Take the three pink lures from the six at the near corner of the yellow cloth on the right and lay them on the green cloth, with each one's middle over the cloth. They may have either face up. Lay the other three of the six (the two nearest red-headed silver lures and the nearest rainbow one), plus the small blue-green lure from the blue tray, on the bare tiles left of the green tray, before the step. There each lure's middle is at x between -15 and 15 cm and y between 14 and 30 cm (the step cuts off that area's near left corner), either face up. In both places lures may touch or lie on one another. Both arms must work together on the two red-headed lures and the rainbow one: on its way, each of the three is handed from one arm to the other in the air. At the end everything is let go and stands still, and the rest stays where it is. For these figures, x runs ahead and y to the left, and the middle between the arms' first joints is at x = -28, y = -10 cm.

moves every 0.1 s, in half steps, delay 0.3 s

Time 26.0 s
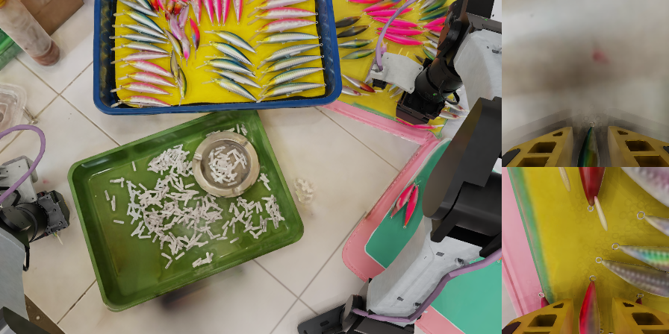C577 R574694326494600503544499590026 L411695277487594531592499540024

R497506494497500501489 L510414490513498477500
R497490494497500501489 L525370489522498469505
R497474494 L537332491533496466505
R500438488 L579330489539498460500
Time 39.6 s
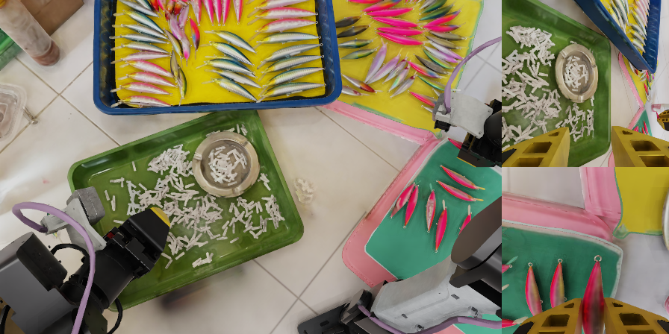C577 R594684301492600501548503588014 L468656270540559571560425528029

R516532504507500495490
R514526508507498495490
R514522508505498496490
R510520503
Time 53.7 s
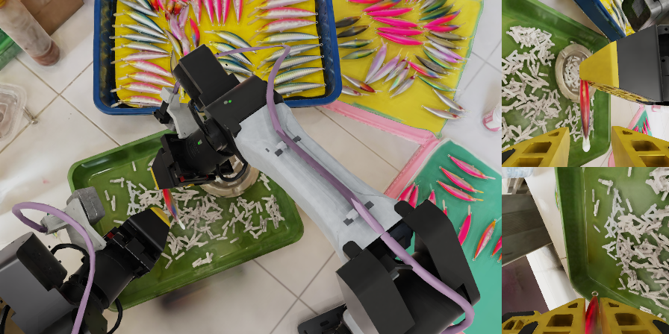C577 R468663282435570469566572524010 L468656270539559571560425528029

R496492503 L510542535
R497494501 L506536538500494500500
R497494501 L502526529500494500500
R499494502 L500522521499494502500
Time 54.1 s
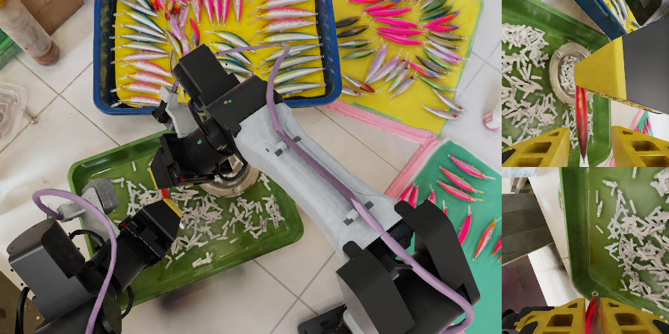C577 R467663282434569469564573524010 L472660274542558570561425527029

R499494502 L496516511499494502500
R499494502 L496514507
R500494500 L497514505499496502471
R501496498 L498514503497496501471
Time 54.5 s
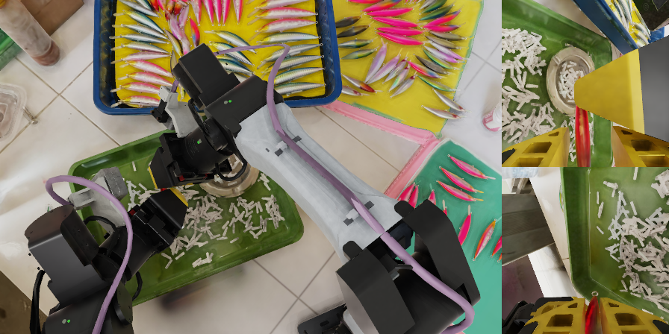C577 R467663283434569470564573525010 L473663278541558570560425527029

R500496496 L501512503500500500489
R500496496 L503508502500500500493
R500496496 L503508502500500500493
R500496496 L503508502500500500493
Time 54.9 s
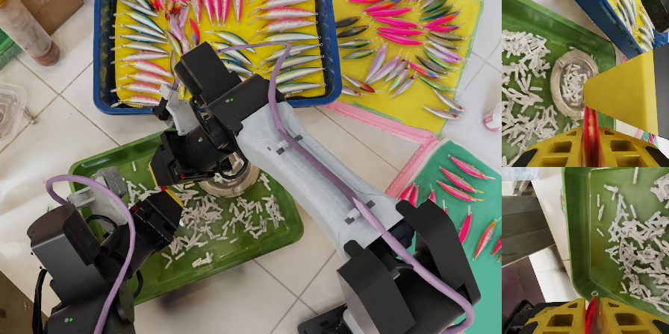C577 R467662283433568470564573525010 L472664279539559571560426528008

R500496496498500499514 L502508501
R500496496500500500513 L502508501
R502496497498500499511 L502508501
R502494497 L503508499
R513488501502498497500 L489512491495500502493
R525484505505496496500 L474514485493500505493
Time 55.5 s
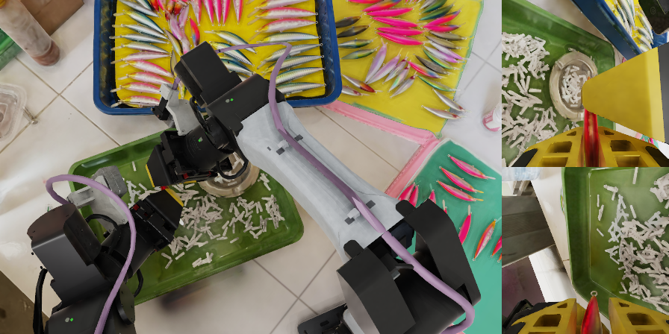C577 R467662283433568470564573525022 L472664279539558572561425527008

R555476517512492491500 L442520472488502514493
R583472528518490485500 L417518465484504521493
R622482540524486477500 L388516454481506530493
R650496540528480470500 L376520442478512536493
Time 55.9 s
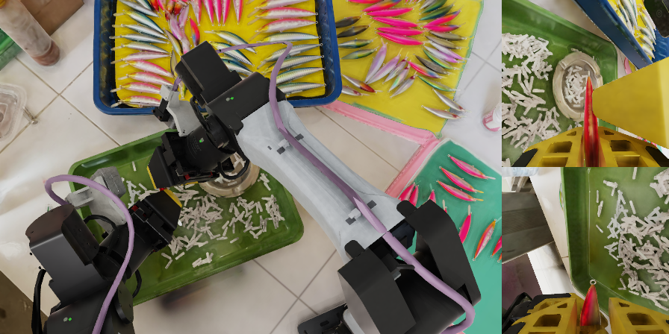C577 R469662283434569469564572526022 L470665278538560571562427529008

R668506536530476466500 L367528430473514540493
R675510531531470465500 L367532426469516540493
R676510529532468463500 L369534422468516542493
R675510531532466463500 L369532422468516542493
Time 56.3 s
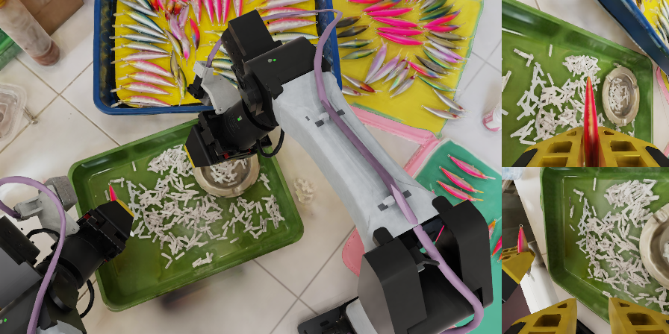C577 R485659292440576475568564536022 L450666274527569567570438536008

R675510531530464462500 L374536425466516541493
R674508533531464460500 L379538430467516539493
R673510535529464461500 L406548443471514532493
R672514536527466460500 L430554454475512525493
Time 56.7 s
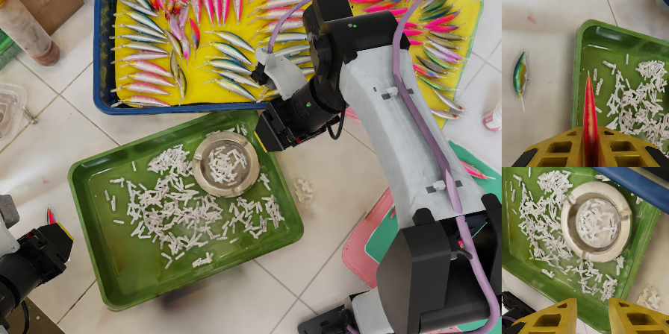C577 R511661300454587484572547551022 L426670264512581558582459541008

R671520538521458462506 L454560467482508515493
R669526542517452461506 L464564475490506510493
R668530548514440462500 L477570480494504503493
R667532550512432463500 L490578481494502499493
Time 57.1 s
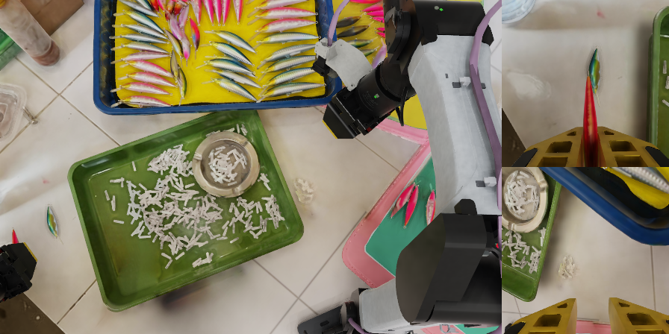C577 R537662308469595495571526566023 L412676257502588547589477540008

R655536547509428464500 L499574486494502499493
R643540543506428464500 L500566488
R609548531502440471500 L499550490
R583552523499454477500 L499540490
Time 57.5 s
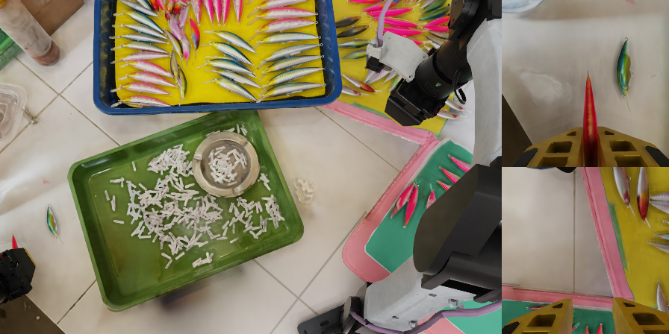C577 R563667317484599499556509583027 L408686256500589546590480539008

R557558516498470483500 L501534489
R544562515497482489500 L507532488
R532568509496492491500 L508530486496500495493
R523578499494496494500 L511530485494500494493
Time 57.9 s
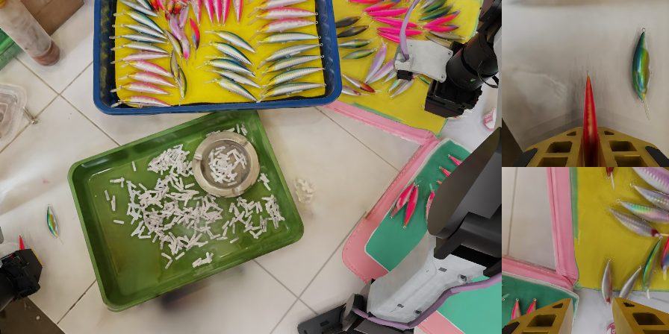C577 R578674323495600501532501595027 L407691256498589546590482539008

R516574493491498495500 L511526485495500493527
R515564494493500496500 L511524485495500493527
R515542494494502494500 L513522484495500493520
R512526491494502494500 L513520484495500493500
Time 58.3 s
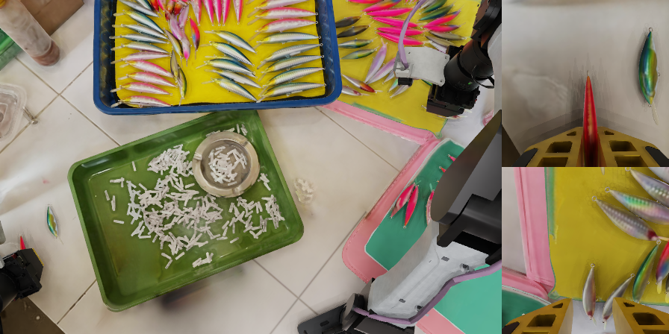C577 R582683326497600502526499596027 L406693256497589546590483539011

R511518485493502496500 L513520484493500492500
R508516482490502497500 L513520484493500492500
R507516479490502497500 L513520484493500492500
R507516479490502497500 L513520484493500492500
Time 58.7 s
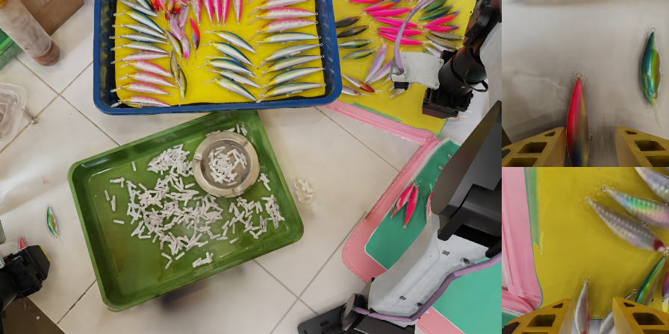C577 R582688327498600503526497597027 L406693256497589546591483539033

R507516479489502496500 L513518484493500492500
R507514479488502498500 L513518484495500493500
R507514479488502498500 L513516484495500493500
R507514479489502499500 L512514486495500493500
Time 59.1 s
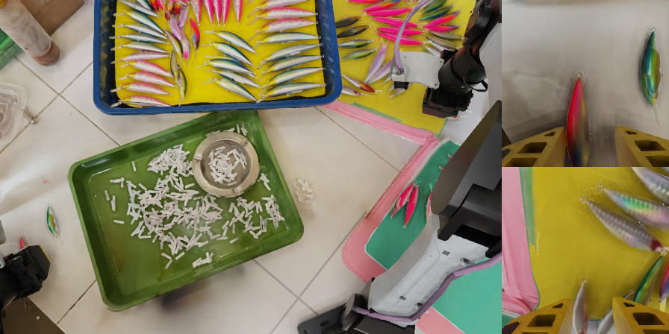C577 R582688327498600504526497597027 L406694256497589546591483539033

R507512479489502499500 L512514486495500493500
R507512479490502497500 L512514486495500493500
R507512479490502497500 L512514486495500493500
R507512479489502499500 L512514486495500493500
R505512478489502499500 L512514486495500493500
R505512478489502499500 L511512488496500495500
R505512478489502499500 L510512490496500495500
R505512478489502499500 L509510491496500495500
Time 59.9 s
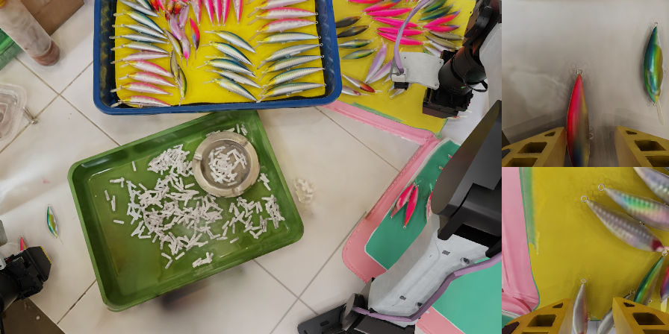C577 R583688327498600504526497597027 L406694256498589546591482539033

R505512478489502499500 L509510491496498495500
R505512480490502497500 L509510491496498495500
R504512481489502499500 L509510491496498495500
R502510485491502500500 L509510491496498495500
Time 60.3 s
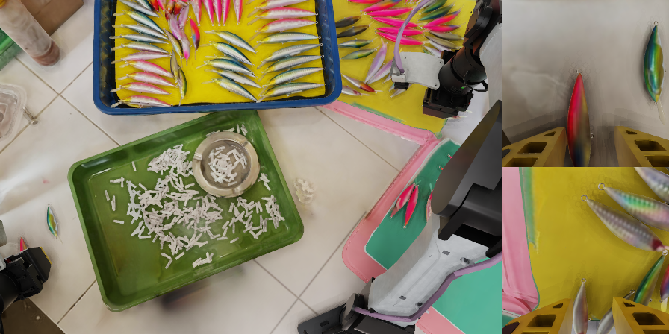C577 R583688327499600504526497597027 L406694256498589546591483538033

R500506491 L509510491496498495500
R501502494 L509510491496498495500
R500500496 L509510491496498495500
R500500496 L509510491496498495500
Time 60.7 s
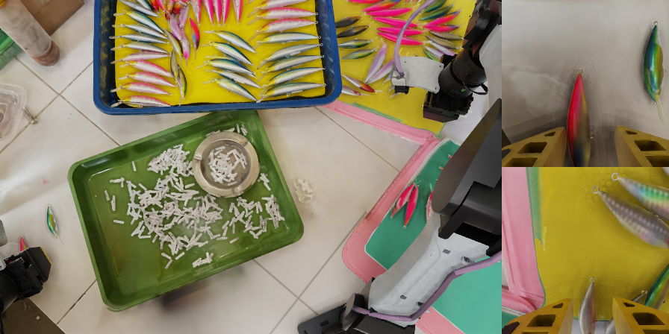C577 R583690325499600500526500597027 L406694256498589546591483538033

L508510490496498495500
R501504494498504499500 L509510491496498495500
R504510493 L509510491496498495500
R502514492 L509510491496498495500
R504514497 L509510491496498495500
R503514502 L509510491496498495500
R503514504 L509510491496498495500
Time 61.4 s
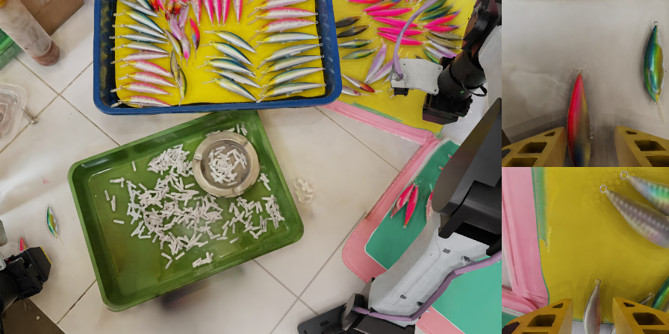C577 R583691324499600499526501597027 L406694256498589546591483538033

R503516502 L509510491496498495500
R503518502 L509510491496498495500
R503518502 L509510491496498495500
R503518502 L509510491496498495500
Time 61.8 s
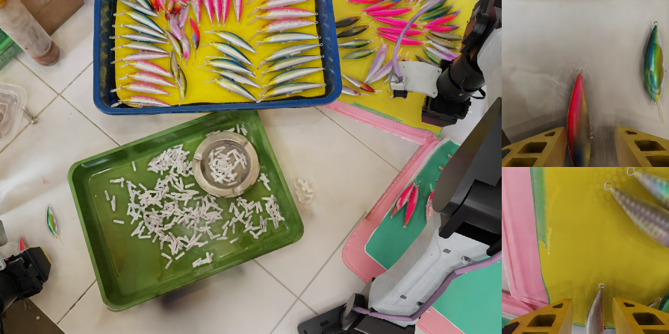C577 R583692324499600499526501596027 L406694256498589546591483538033

R502514501 L509510491496498495500
R502510501 L509510491496498495500
R502508501 L509510491496498495500
R502508501 L509510491496498495500
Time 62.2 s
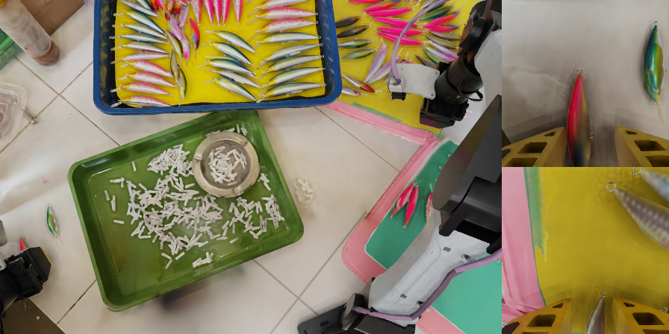C577 R583694324499600499526501596027 L406694256498589546591483538033

R502508501 L509510491496498495500
R503508502 L509510491496498495500
R502508501 L509510491496498495500
R502508501 L509510491496498495500
R502508501501504498473 L509496491498498492500
R502508501501504498473 L510482490499498490500
R502506497498504499489 L513446484504498481500
R500506496497504501492 L515410485508498477500
R499492493497506501492 L529366498517500473496
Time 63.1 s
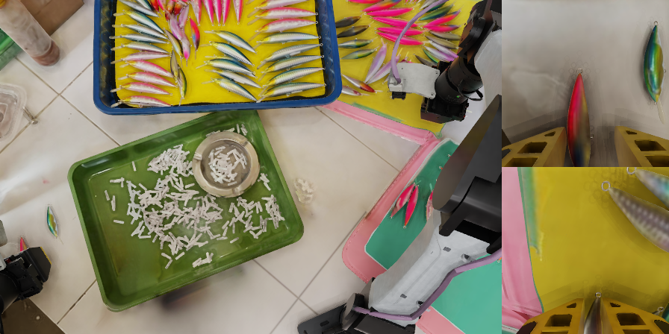C577 R583694325499600500526500596010 L407694255498589546591482538033

R499478493496510503492 L544330515529502473500
R499446490494516506492 L589332534535502469500
R499412490495522509492 L623348541536500468500
R478378486496532511492 L652378548536498465500
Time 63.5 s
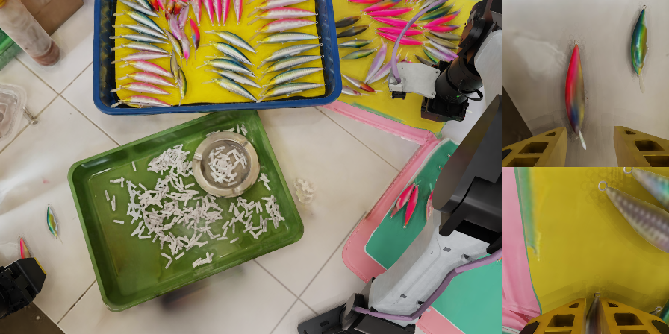C577 R583694325499600500526500596009 L410687251510589544585470542031

R451360473496540516492 L667400554535498462500
R404372451493544521492 L672414557534496459500
R371384440495546522492 L663414557534494459500
R342408435495544522492 L650414556534492464500
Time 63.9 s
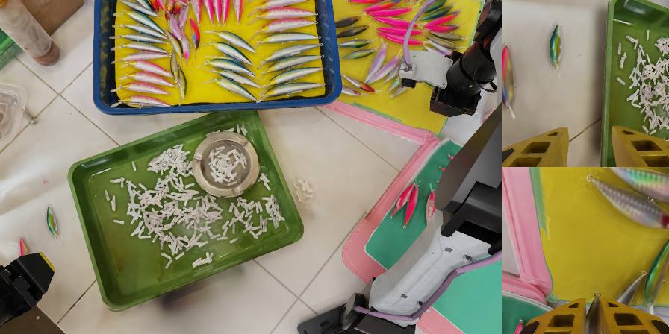C577 R584685324497600497536504593009 L426669254521581554580454539030

R329432432495546522492 L639416555533492466500
R333450434489546524492 L609436559532492472500
R339456440488548525492 L581454564528492479500
R341458444482544529492 L546470565524492486500
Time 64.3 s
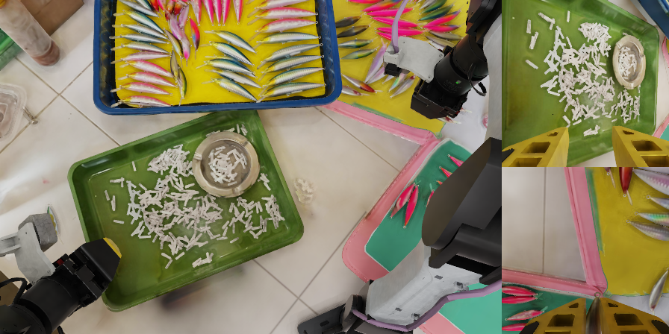C577 R567670316489599496551509585009 L453661259535571561569436534030

R340460443475542532492 L524478564520494493500
R338462442469540535492 L506470551522494498500
R335464438465540538492 L496466539521496503500
R335462438463540537492 L493466528518498505500
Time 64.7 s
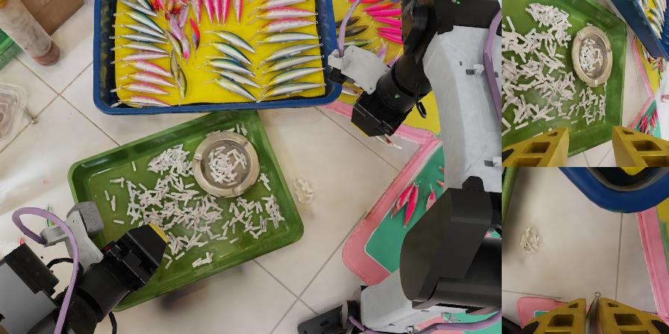C577 R542666308478597491562521575009 L467660265541564564560428534030

R334458437464540540492 L496466523517502507500
R334454440464538540492 L498468520517502507500
R332454443466538541492 L498468520517504507500
R335454451469538540492 L499468518517504507500
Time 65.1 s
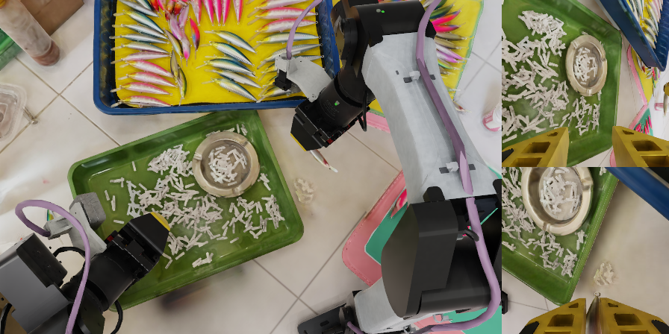C577 R518664299463590478567542560009 L468660268540562567557426534030

R337454455469538540492 L499470518517504507500
R357460466475534536492 L499470518517504507500
R373464477481528533492 L499470518517504507500
R392476488491522525492 L500470516515504506500
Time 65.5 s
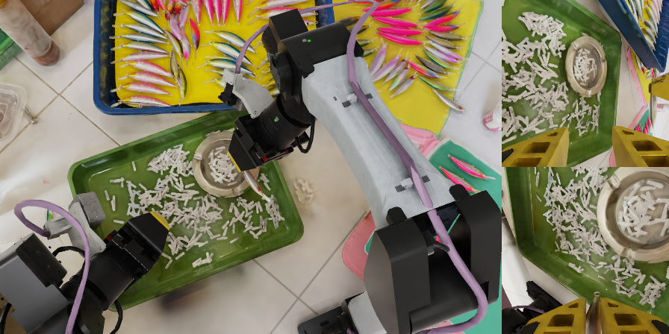C577 R494662289448579468568561541009 L467660268540562567557425534030

R403484494499516518492 L500470516515504506500
R420488499504510514492 L501472514515504506500
R433490501505508512492 L503472515513504505500
R455488507504506509492 L504472514513504505500
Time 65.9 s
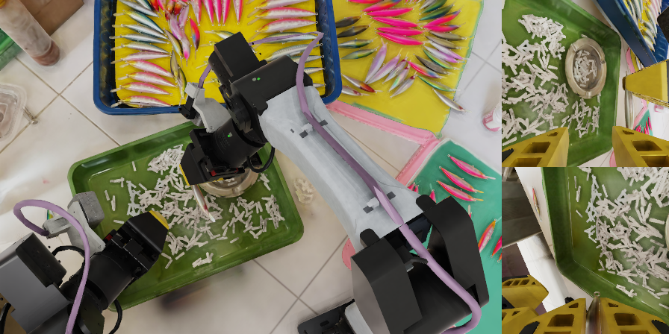C577 R477663283438571466566570527009 L467660269540562568558426534030

R471490507502506508492 L502472513513504505500
R481490505503504506492 L502474513513504505500
R484492505503502506492 L500474512513504505500
R487492502502500505492 L500472512513504505500
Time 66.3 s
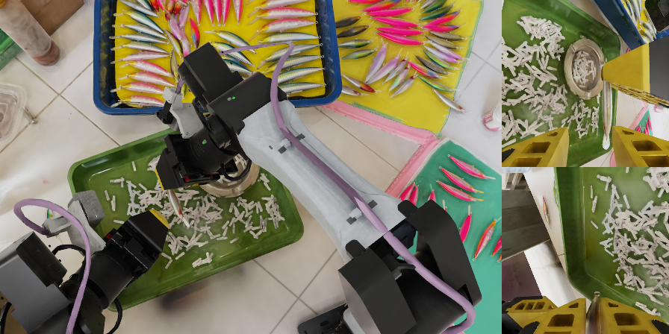C577 R469663282436570468565571525009 L467660269540561568558426533030

R487492502502500505492 L502474513513504505500
R488492500 L502474513513504505500
R488492500502500505492 L500474512513504505500
R488492500 L503474511513504505500
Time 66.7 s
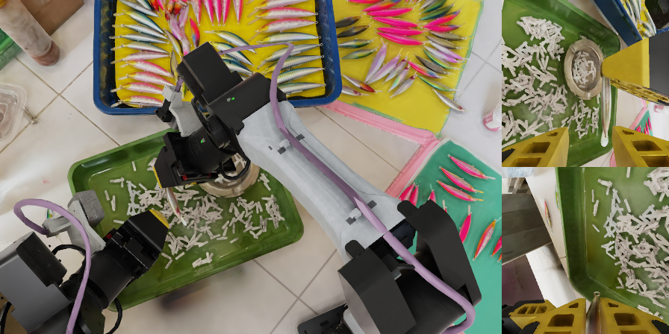C577 R469663283435570469565572524009 L467660269540561568558426533030

R488492500502500505492 L503474511511504504500
R488492500502500505492 L503474511511504504500
R488492500502500505492 L503474511511504504500
R488492500 L503474511511504504500
R491492500 L503474511511504504500
R494494499 L501474510511504504500
R494494499 L500476509511502504500
R495494497 L500478509510502503500
R495494497 L500482509508502502500
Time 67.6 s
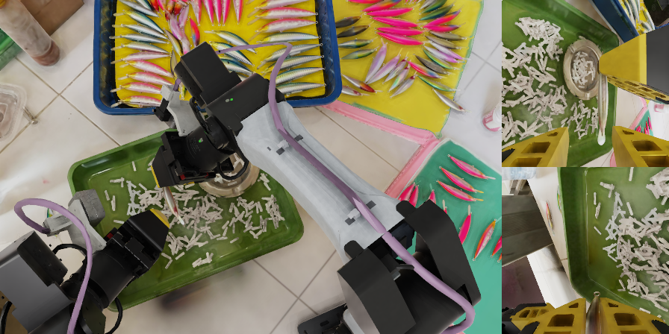C577 R468663283435569470565572524009 L468660269540561569559426532030

R497494498 L501484507506502501500
R497494498 L501484507506502501500
R497494498 L499486506506502501500
R497494498 L499484506
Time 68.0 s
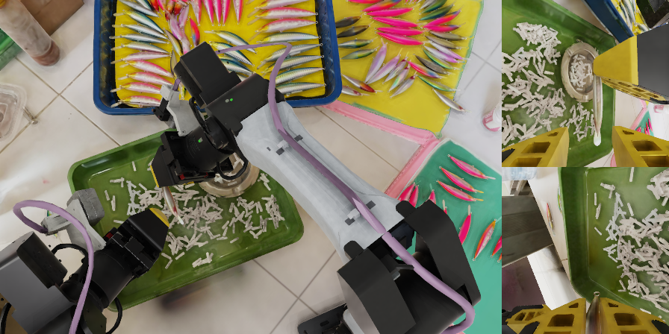C577 R468663283434569470565572524009 L467659270539560570560426531030

R497494498 L499484506
R497494498 L499486506
R497496498 L499484506
R498496499 L499484506
L499484506
L499486506
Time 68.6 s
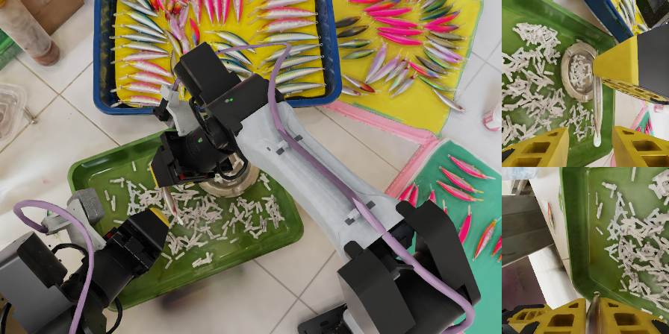C577 R467662283434569470564573524009 L467659270539560570560426531030

L500486504
L500486504
L500486504
L499488506
L505496516
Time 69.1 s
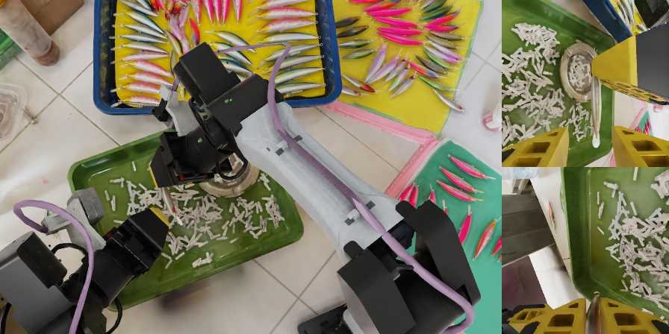C577 R467662283434568470564573524009 L468658270539560570560426530030

L512506527
L517516535
L515532536
L508542534496494500500
L504540534496492500500
L499530527498492503500
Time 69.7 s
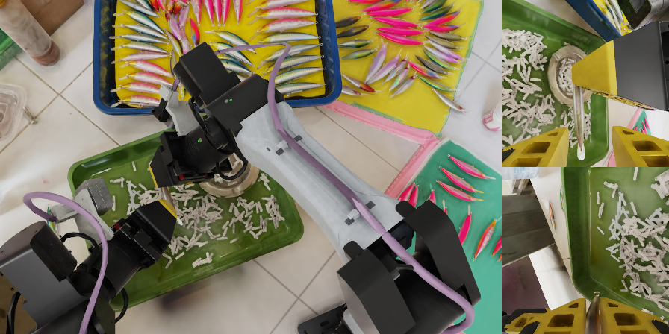C577 R467662283434568470564573524009 L471658274542557571561425525030

L494522519498492503500
L491518511498492503500
L492518507498494503500
L490518506498494503470
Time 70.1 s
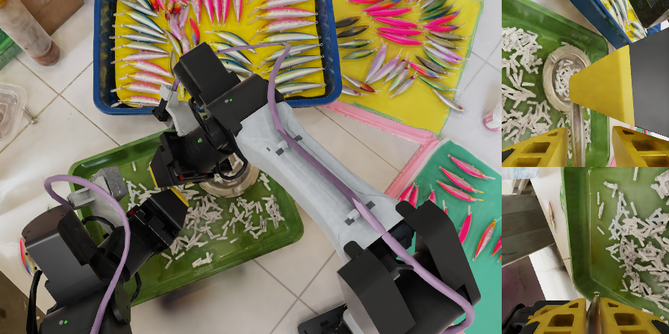C577 R467662283434568470564573524009 L473662278542557570560424526030

L491516504498494503470
R502500497 L497508505500498500489
R500500496 L499504506502500501494
L500504504502500501494
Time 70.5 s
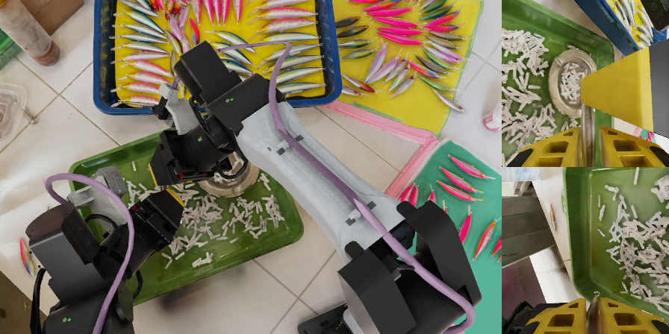C577 R467662283433568471564573525009 L472663278540559570560425529010

L500504504502500501494
R499500497500500500514 L500504504
R499500497500500500514 L500504504
R499498497500500500512 L498504503
R503498499 L499506502
R515492506504498497500 L487510495496500503494
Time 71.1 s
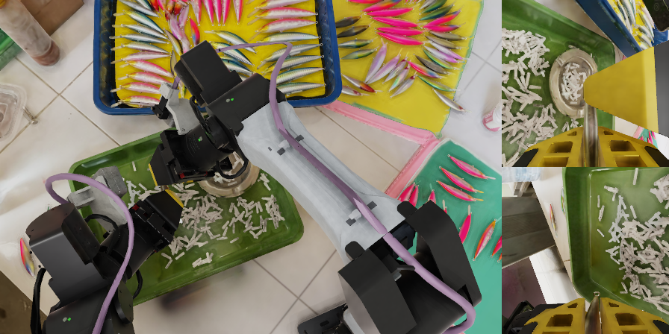C577 R467662283433568470564573525016 L472663279540559570560426528007

R526488510505498496500 L476512486494500506494
R555480521512494491500 L448516471489500515494
R580474533518490487500 L424516460486502522494
R618480547527486481500 L397516447482504531494
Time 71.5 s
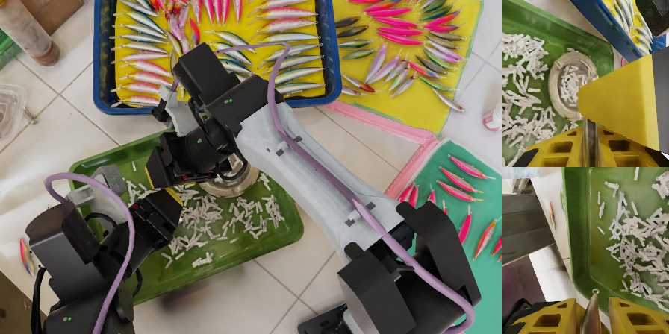C577 R467662282434569469564573525022 L472663279539559571561426528007

R645492549532480475500 L386524434477510537494
R664504546534476468500 L380532419471512543494
R672510541535470467500 L378538411466514545494
R675510540536468465500 L379538409466516545494
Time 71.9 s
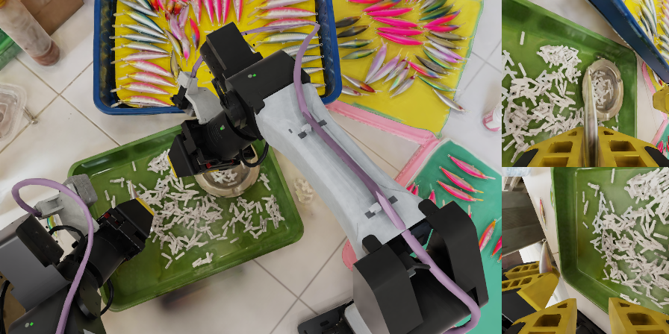C577 R478659288438573472566568531022 L458664274531566569567434533007

R675510540534466464500 L375538408464516544494
R675510540534466464500 L387542414464516544494
R674510542532464463500 L399546423465514542494
R674514542530464462500 L427552438471512532494
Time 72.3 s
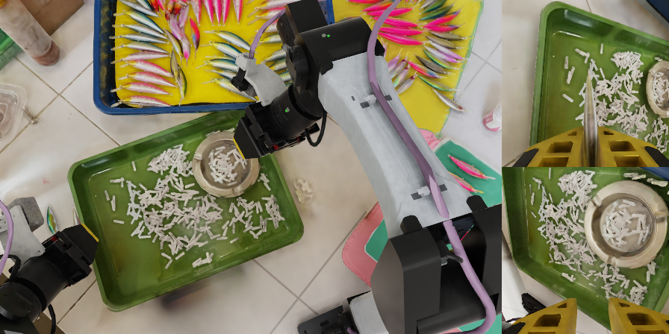C577 R503660296450584480571554545022 L437668264516578560579453539007

R673516544529464461500 L439556452477510524494
R673520546524466461500 L454560467486508517494
R671526550519468462500 L467566473490506510494
R670532556511472465500 L483574477491504504494
